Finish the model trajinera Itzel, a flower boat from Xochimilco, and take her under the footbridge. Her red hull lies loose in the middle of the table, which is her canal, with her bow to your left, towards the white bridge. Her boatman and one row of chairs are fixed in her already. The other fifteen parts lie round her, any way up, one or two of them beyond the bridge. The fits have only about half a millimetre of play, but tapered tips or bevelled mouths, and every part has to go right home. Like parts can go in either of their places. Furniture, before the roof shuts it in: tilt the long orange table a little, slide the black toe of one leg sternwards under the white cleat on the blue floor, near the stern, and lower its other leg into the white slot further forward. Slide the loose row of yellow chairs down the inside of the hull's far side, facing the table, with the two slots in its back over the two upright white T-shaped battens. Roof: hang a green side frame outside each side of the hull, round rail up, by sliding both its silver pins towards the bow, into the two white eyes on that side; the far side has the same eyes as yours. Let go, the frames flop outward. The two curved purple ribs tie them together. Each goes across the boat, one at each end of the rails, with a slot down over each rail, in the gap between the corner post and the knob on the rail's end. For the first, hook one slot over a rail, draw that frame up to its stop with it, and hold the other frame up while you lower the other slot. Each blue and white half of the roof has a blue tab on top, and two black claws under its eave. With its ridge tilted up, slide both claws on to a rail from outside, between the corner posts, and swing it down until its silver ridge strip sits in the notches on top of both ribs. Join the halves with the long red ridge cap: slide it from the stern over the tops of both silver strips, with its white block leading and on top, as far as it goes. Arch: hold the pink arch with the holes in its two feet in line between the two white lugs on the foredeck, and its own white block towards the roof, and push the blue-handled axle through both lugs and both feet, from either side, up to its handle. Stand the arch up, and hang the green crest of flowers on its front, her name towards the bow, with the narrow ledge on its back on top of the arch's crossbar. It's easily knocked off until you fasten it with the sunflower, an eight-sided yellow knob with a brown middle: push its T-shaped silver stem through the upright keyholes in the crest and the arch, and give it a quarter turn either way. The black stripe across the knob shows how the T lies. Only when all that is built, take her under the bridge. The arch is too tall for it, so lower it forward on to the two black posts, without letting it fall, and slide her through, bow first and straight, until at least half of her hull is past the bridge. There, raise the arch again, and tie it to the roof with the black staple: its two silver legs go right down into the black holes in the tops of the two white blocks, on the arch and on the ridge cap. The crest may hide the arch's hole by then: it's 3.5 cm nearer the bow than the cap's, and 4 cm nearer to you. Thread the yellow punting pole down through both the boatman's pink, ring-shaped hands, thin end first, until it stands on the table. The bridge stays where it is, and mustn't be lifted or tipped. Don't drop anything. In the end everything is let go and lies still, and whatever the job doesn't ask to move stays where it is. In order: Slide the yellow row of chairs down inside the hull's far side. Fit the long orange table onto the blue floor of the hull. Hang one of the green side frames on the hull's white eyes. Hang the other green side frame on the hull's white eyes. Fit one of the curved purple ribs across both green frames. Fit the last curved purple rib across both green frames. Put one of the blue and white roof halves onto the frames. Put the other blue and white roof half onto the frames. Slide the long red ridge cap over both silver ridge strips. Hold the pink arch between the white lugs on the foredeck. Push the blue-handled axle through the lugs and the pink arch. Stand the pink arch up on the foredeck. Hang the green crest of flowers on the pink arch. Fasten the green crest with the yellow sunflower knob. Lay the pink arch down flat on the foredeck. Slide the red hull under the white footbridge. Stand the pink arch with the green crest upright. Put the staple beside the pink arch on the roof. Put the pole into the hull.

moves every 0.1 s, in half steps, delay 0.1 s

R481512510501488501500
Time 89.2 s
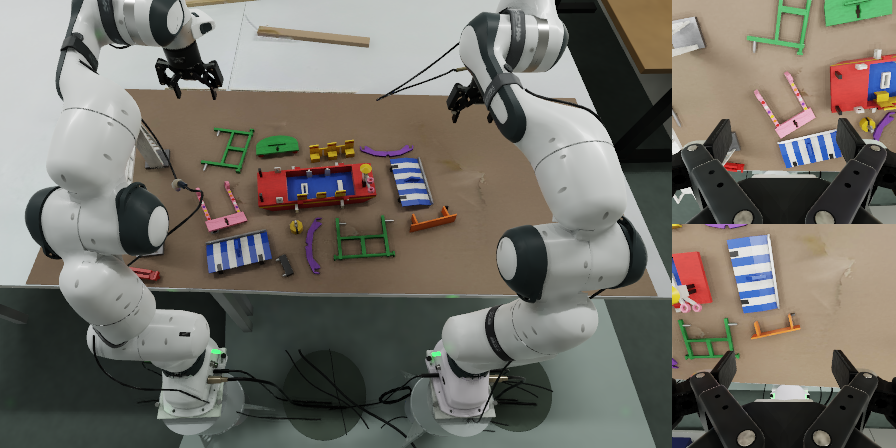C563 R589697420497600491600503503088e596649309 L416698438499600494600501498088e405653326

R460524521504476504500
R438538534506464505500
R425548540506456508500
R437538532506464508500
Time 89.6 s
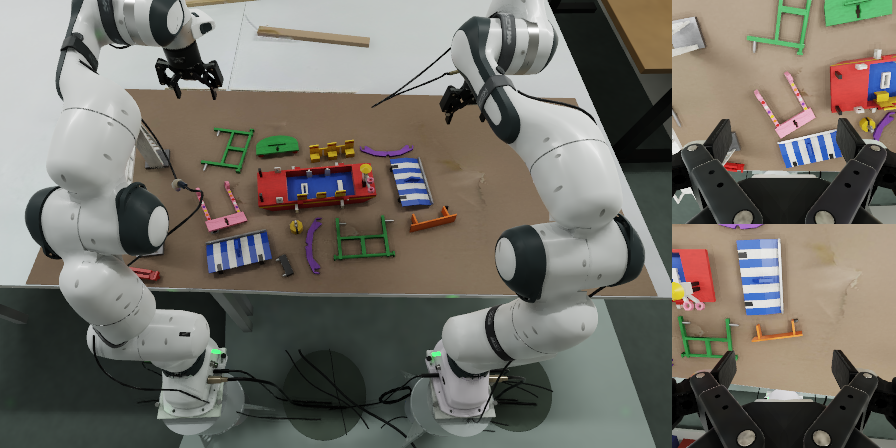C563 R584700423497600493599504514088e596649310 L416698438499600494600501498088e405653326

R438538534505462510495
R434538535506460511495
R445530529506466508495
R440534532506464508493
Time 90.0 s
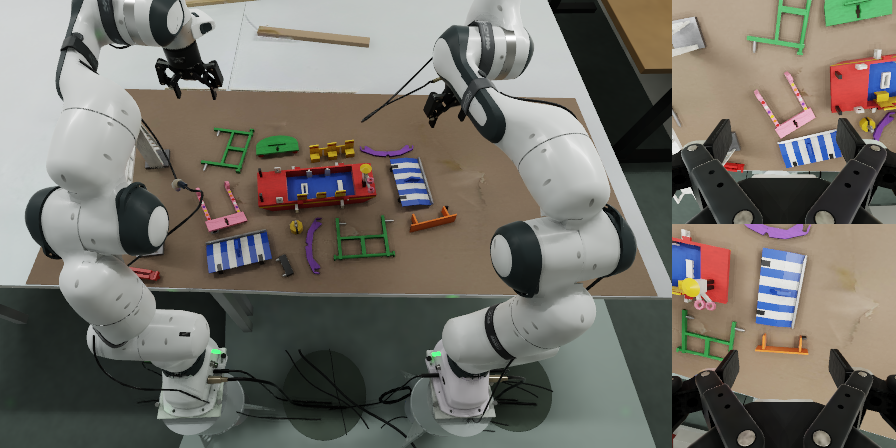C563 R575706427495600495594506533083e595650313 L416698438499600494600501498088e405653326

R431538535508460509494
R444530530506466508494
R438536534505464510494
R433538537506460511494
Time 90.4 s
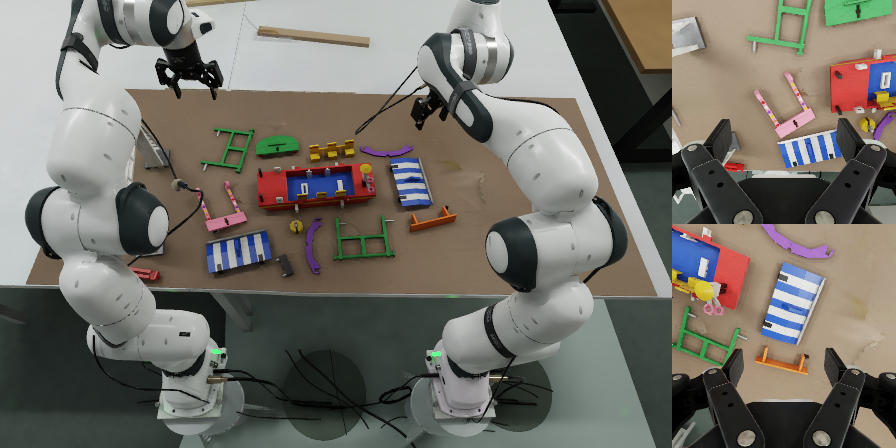C563 R567711431494600496587507549077e593650316 L416698438499600494600501498088e405653326

R442530532505466510494
R437534535506464508493
R431534538508460509493
R441526533506466508494
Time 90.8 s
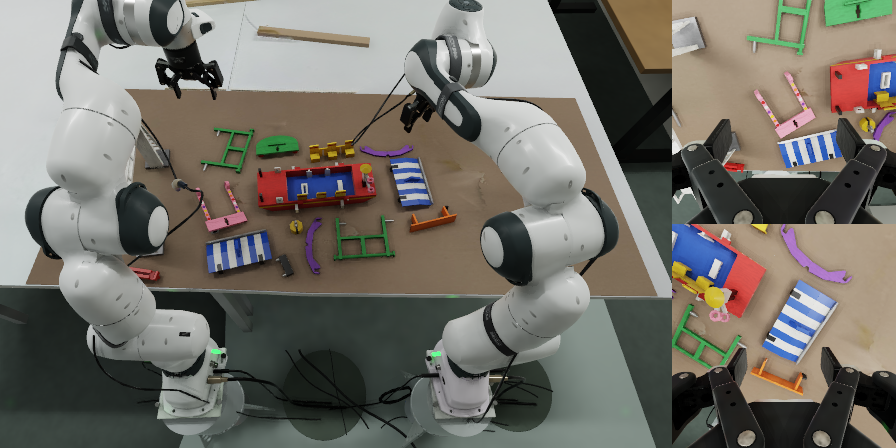C563 R558717435491600497577509564068e592652320 L416698438499600494600501498088e405653326

R434530538505464510493
R429532544506460511494
R440524541506466511493
R435528544506464511493
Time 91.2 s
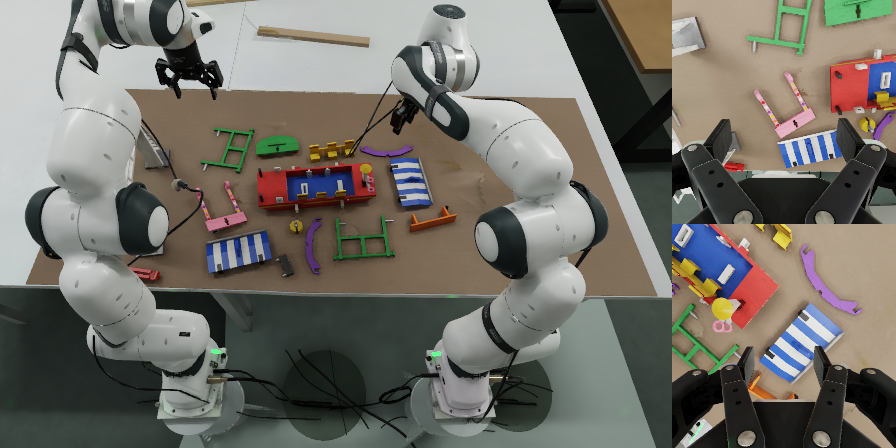C563 R550723439488599498564509577058e590653324 L416698438499600494600501498088e405653326

R428530546506460511494
R437522541506466508494
R432528544506464508494
R426530547508460509494
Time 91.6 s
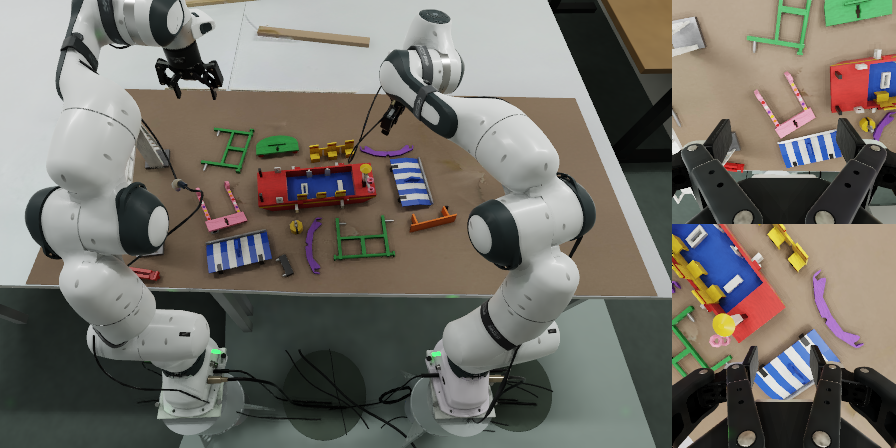C563 R542728442486599498549509587052e589656330 L416698438499600494600501498088e405653326

R439524542506466508494
R433528545506464511493
R427532550506460511493
R437524543506466511494
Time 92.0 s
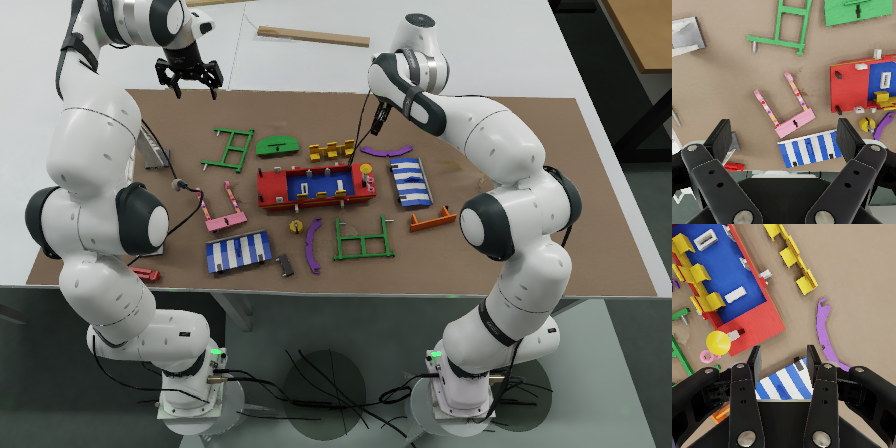C563 R534733446483599498533507594043e587659335 L416698438499600494600501498088e405653326

R429528547506464511493
R427532550508458509494
R436524545506466508494
R431530548508464509500
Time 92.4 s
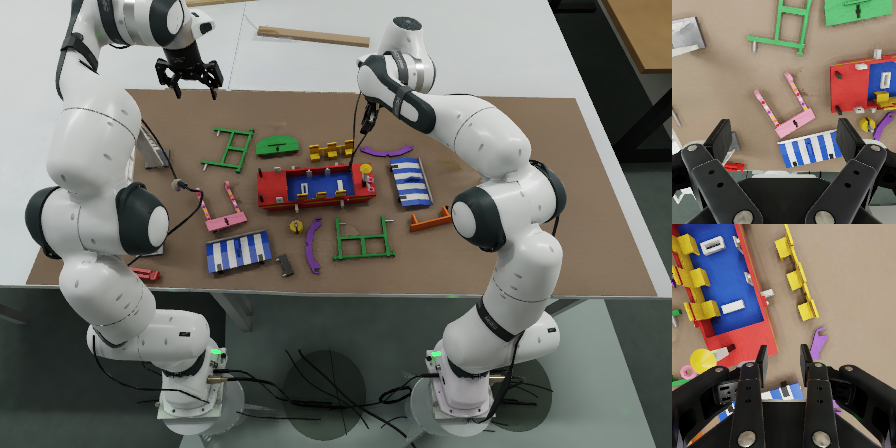C563 R525738450480598497515506599033e584664342 L416698438499600494600501498088e405653326

R428534551509460508500
R439528548507466507500
R442534545507468507500
R449536543507472504500
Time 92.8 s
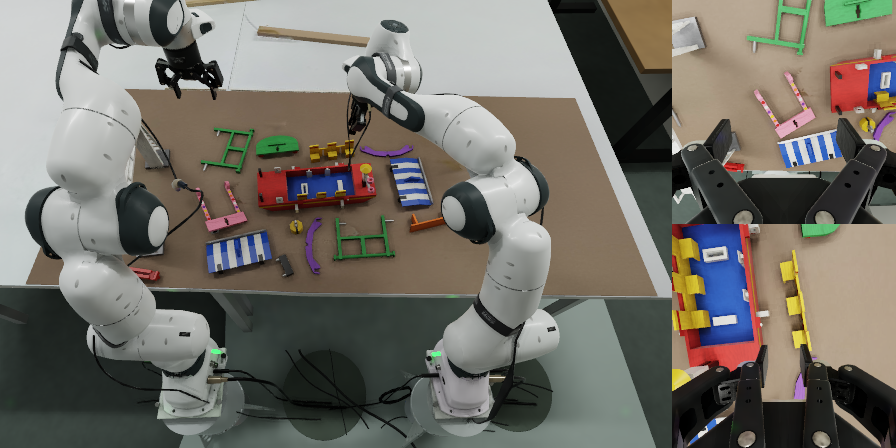C563 R516743454476597495498504600033e582670349 L416698438499600494600501498088e405653326

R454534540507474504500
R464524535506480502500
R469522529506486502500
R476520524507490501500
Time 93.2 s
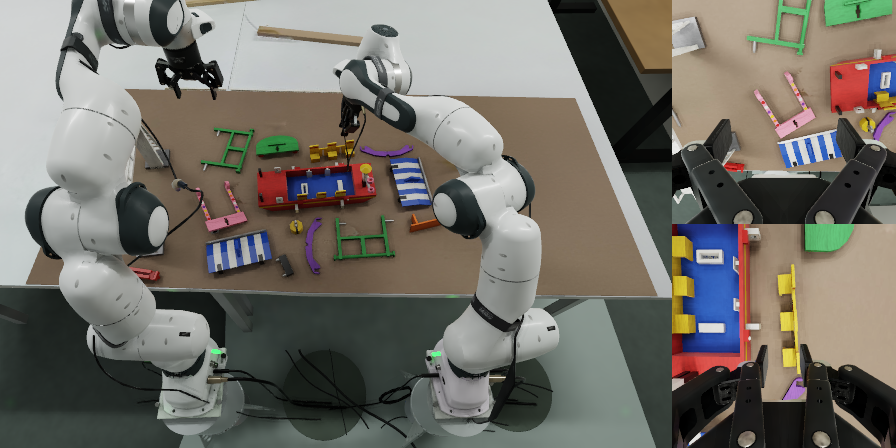C563 R510749457475597494487503599033e579676353 L416698438499600494600501498088e405653326

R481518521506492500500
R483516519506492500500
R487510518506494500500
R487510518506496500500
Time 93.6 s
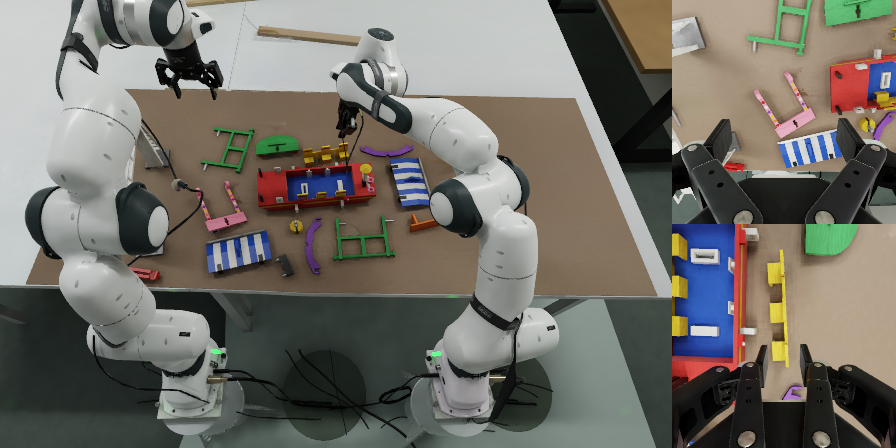C563 R508752458474596494484502599033e578678355 L416698438499600494600501498088e405653326

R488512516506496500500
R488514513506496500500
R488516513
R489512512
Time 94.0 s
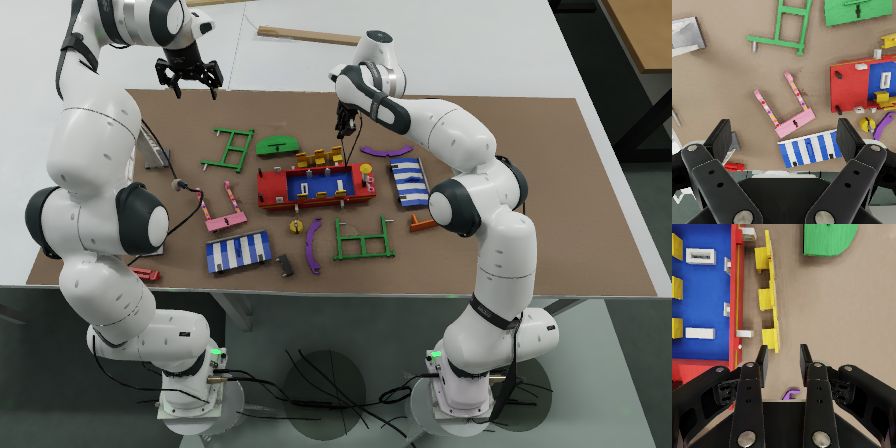C563 R507754459474596494484502599033e578679355 L416698438499600494600501498088e405653326

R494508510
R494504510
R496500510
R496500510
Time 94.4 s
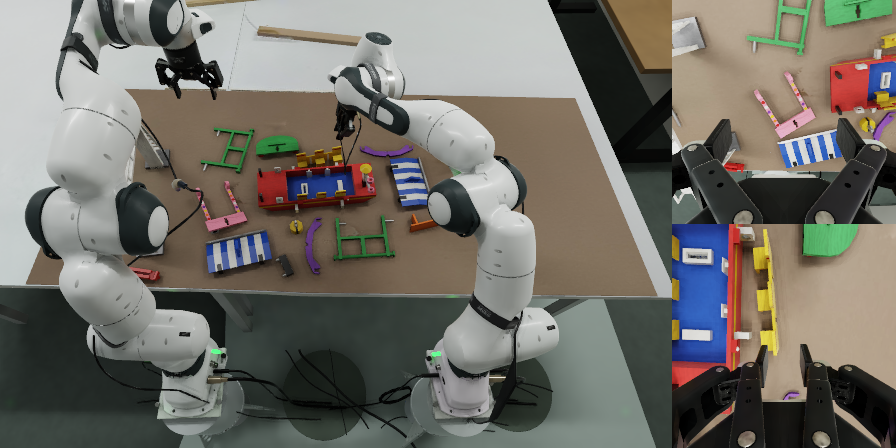C563 R507755459474596494484502599033e578679356 L416698438499600494600501498088e405653326

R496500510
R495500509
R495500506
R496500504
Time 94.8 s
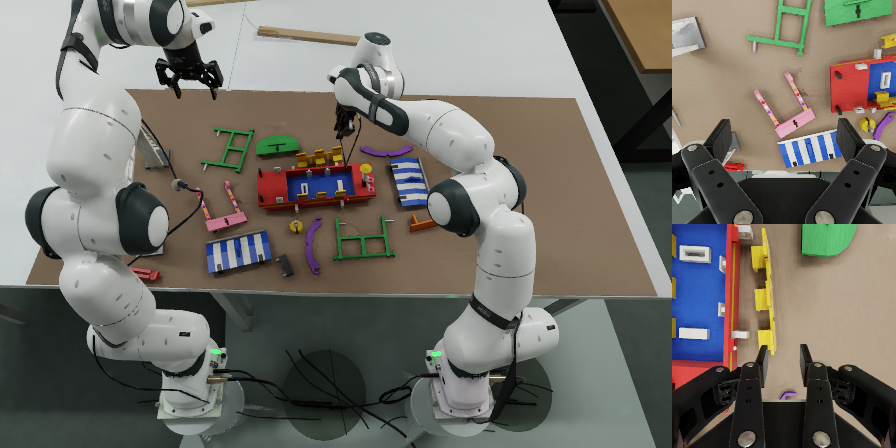C563 R507755459475597495483500598033e578679356 L416698438499600494600501498088e405653326

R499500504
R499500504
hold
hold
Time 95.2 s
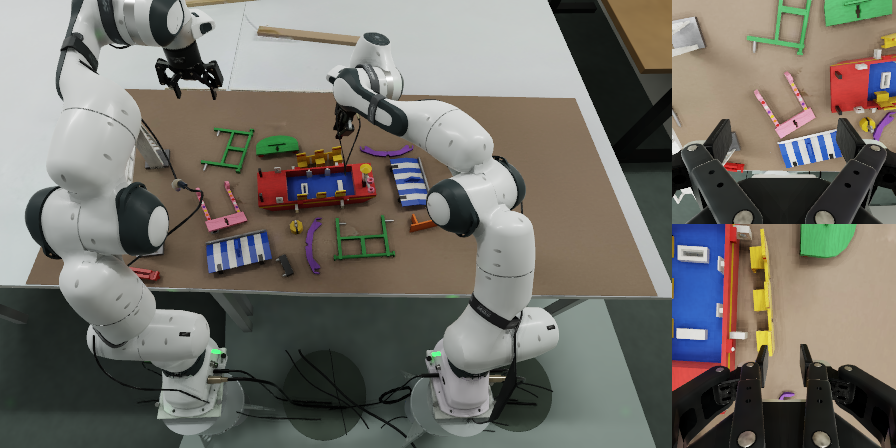C563 R506755460475597496482499598033e577680356 L416698438499600494600501498088e405653326

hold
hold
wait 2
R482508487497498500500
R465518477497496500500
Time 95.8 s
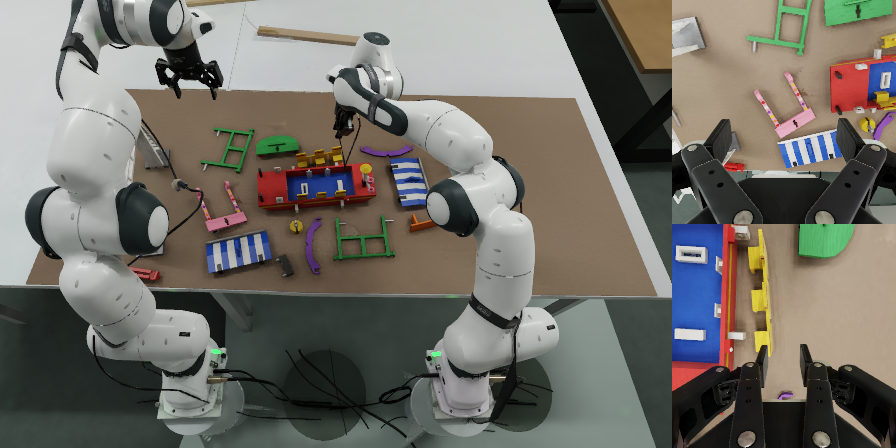C563 R506755460474597496482499598033e577680356 L416698438499600494600501498088e405653326

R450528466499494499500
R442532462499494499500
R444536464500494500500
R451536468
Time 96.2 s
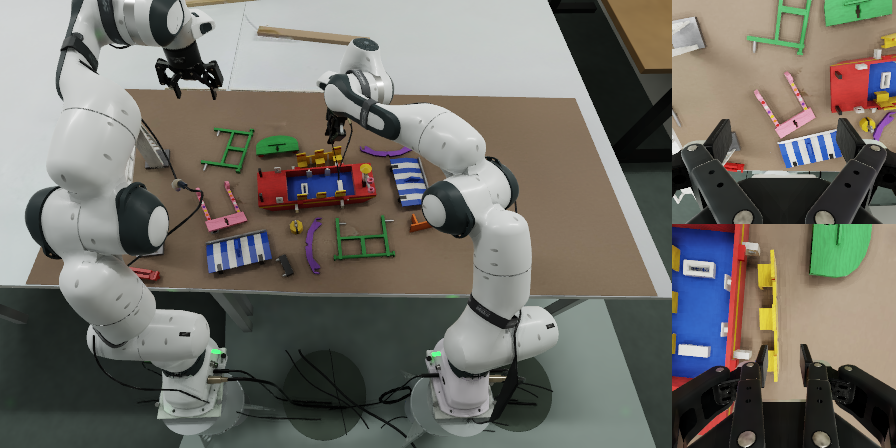C563 R498759456475596494478500597033e574681356 L416698438499600494600501498088e405653326

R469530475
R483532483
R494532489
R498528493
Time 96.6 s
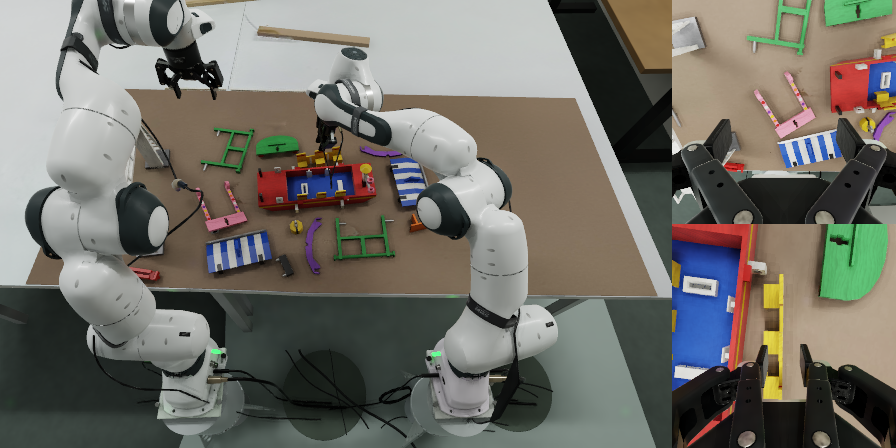C563 R492763453474596493475500597033e572683356 L416698438499600494600501498088e405653326

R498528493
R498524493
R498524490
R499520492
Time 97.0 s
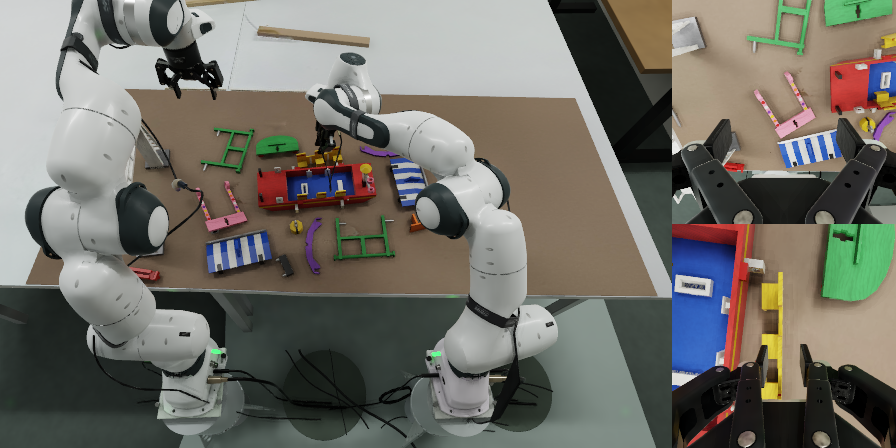C563 R492767453474596493475500597033e572684357 L416698438499600494600501498088e405653326

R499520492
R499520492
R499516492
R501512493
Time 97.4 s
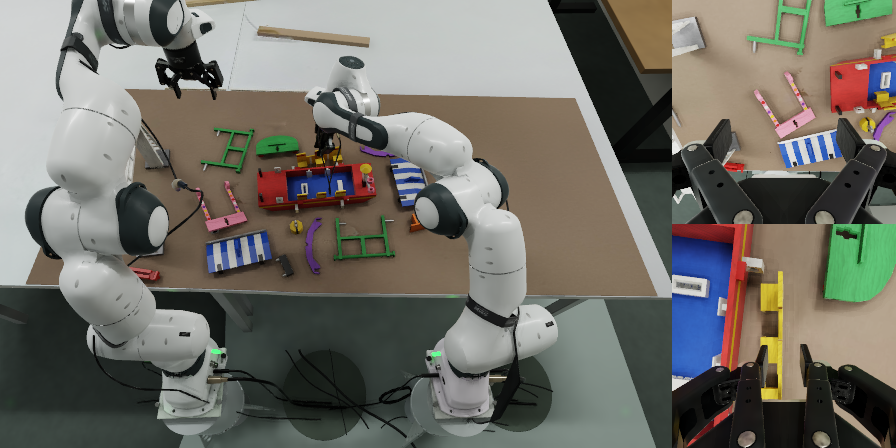C563 R491769453474596493475500597033e571684357 L416698438499600494600501498088e405653326

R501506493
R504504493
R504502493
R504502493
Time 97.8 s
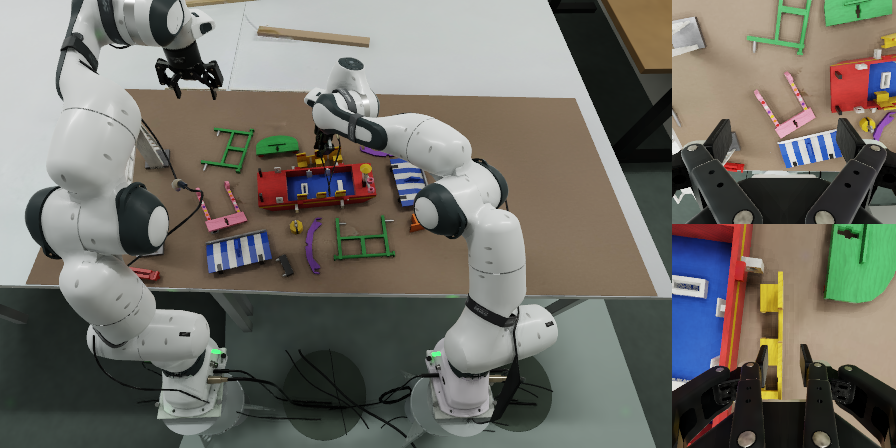C563 R491770453474596493475500597033e571685357 L416698438499600494600501498088e405653326

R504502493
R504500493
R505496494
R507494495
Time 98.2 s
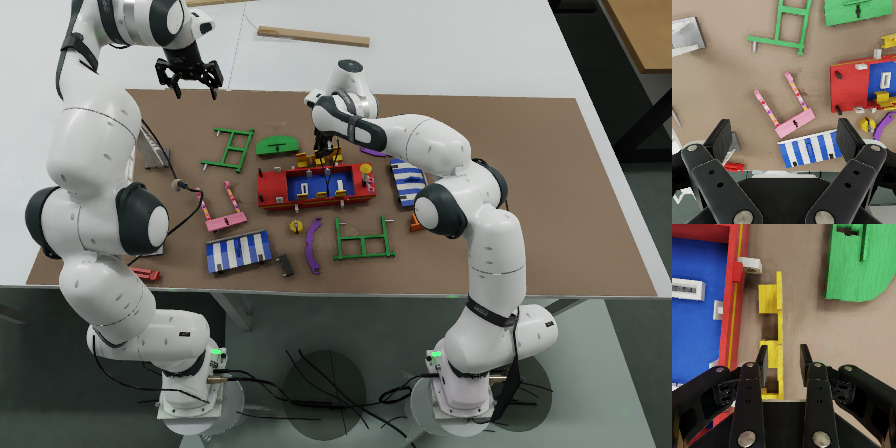C563 R490771452474596494477500597033e571685357 L416698438499600494600501498088e405653326

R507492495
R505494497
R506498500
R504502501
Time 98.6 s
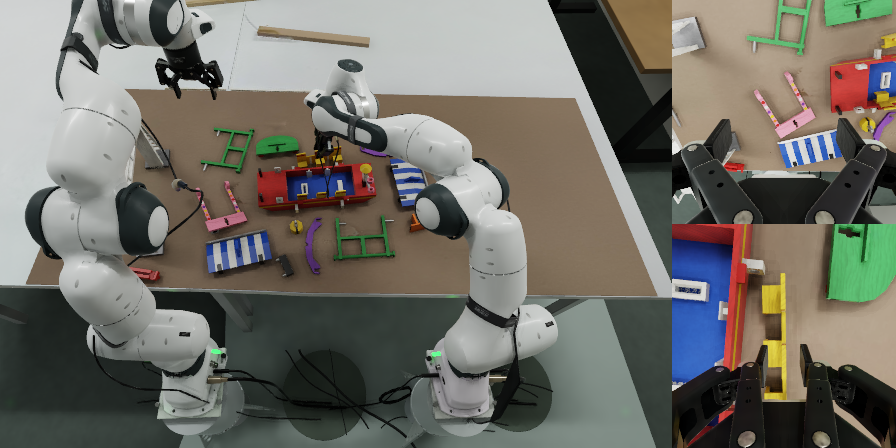C563 R491770452475597494477500597033e571684357 L416698438499600494600501498088e405653326

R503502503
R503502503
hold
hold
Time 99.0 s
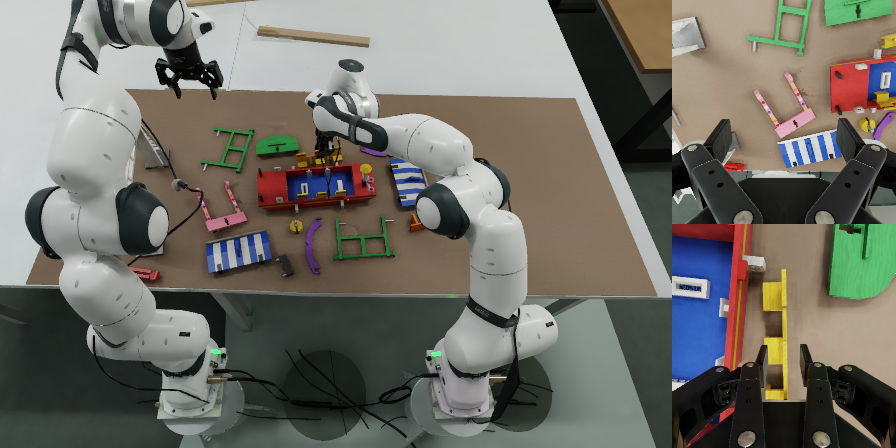C563 R491770452475597494478500597033e572683357 L416698438499600494600501498088e405653326

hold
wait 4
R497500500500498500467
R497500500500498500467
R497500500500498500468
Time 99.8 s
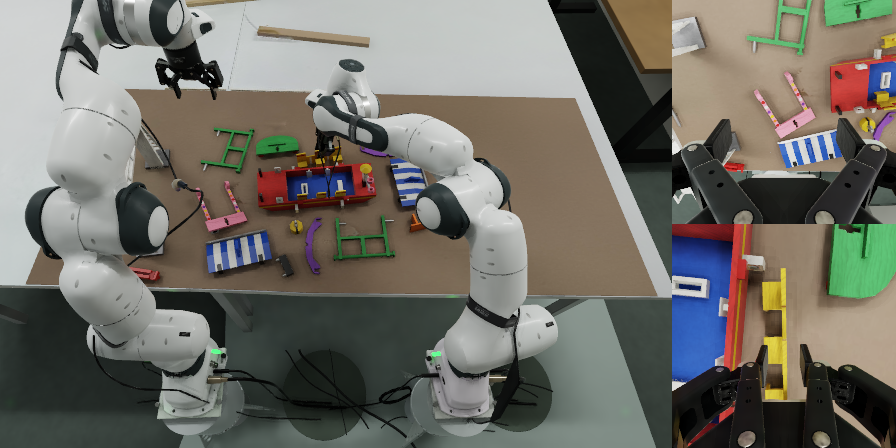C563 R492770452475597494478500598025e572683357 L416698438499600494600501498088e405653326

R497500500500498500483
hold
hold
hold
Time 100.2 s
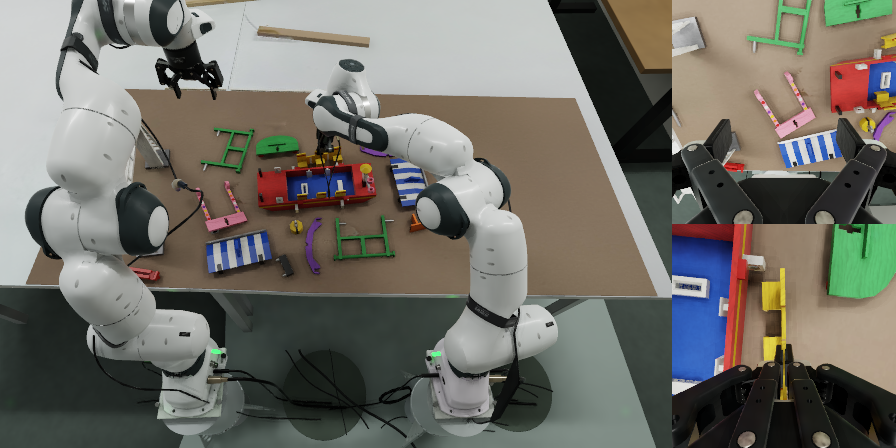C563 R492770452475597494478500597005e572683357 L416698438499600494600501498088e405653326

hold
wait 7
R500490503
R499478501
R500464500
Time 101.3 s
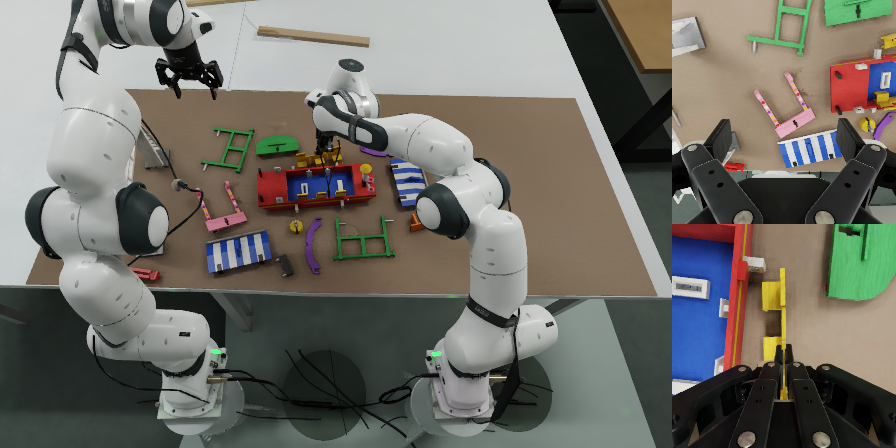C563 R491770452474597494477500597005e572683356 L416698438499600494600501498088e405653326

R501452499
R502430480499502499496
R503412463499506499496
R505414437499512499496
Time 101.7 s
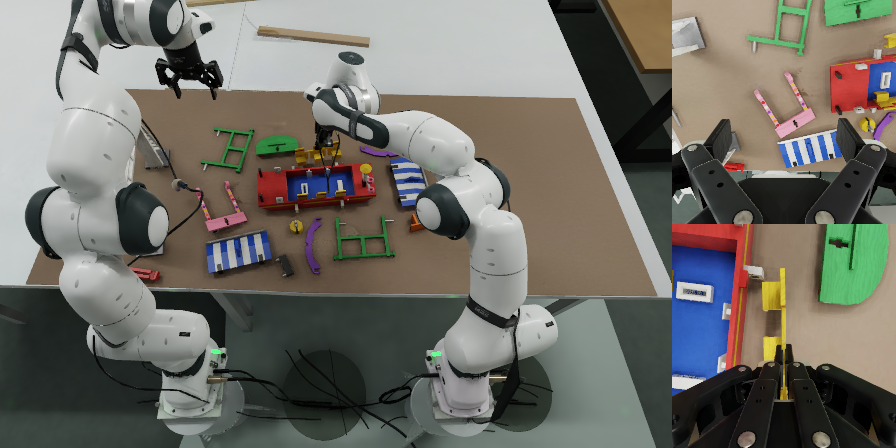C563 R490763453474596495476499597005e572682356 L416698438499600494600501498088e405653326

R508426419497516497496
R511448409494518498496
R514464411494518498496
R516480431496514499496
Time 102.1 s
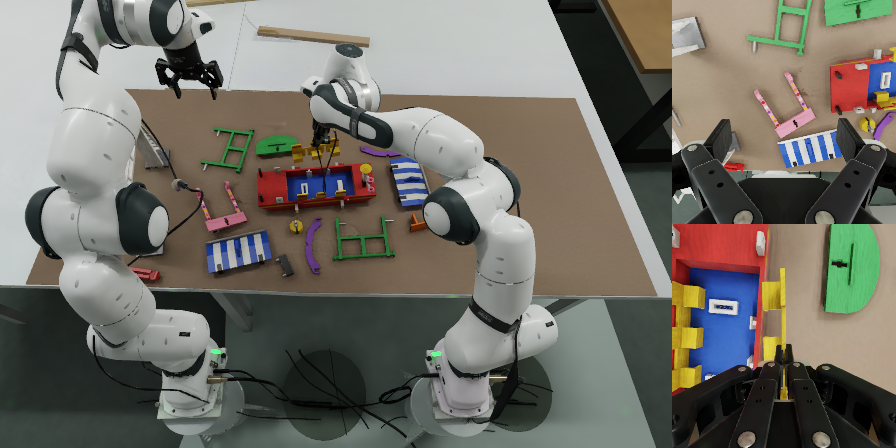C563 R489752445475597496480499598005e573675350 L416698438499600494600501498088e405653326

R515498444496514502496
R510510453497516503496
R509516457499516504496
R509512465499514504496
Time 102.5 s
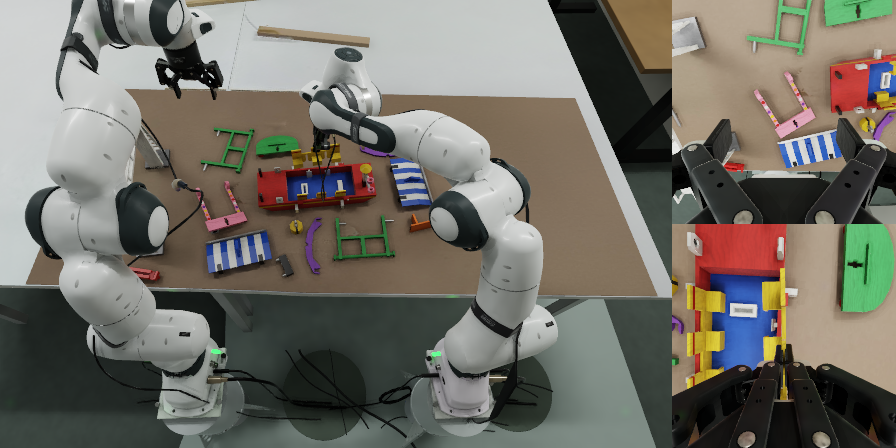C563 R489751439476597496483500599005e574670345 L416698438499600494600501498088e405653326

R510512471499512504496
R510510480499510504496
R509514484497510503496
R509516490497508503496
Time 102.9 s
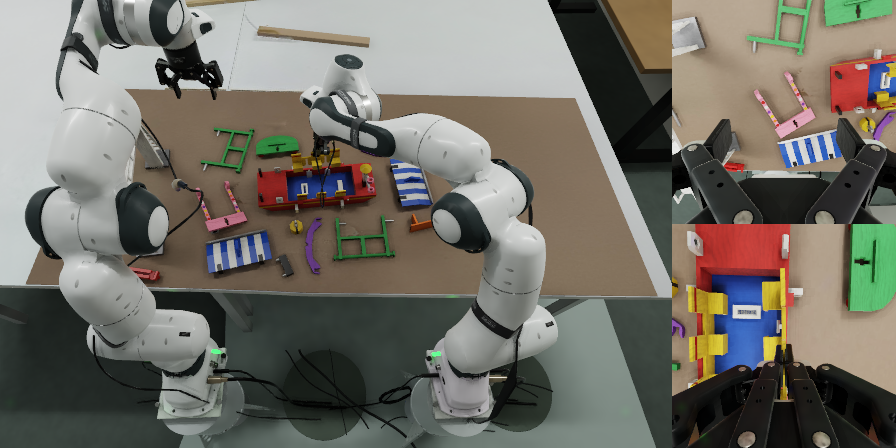C563 R489754437476597496485500599005e575668344 L416698438499600494600501498088e405653326

R508516491499508504496
R508512494499508504496
R507510493499508504496
R507506493499508504496
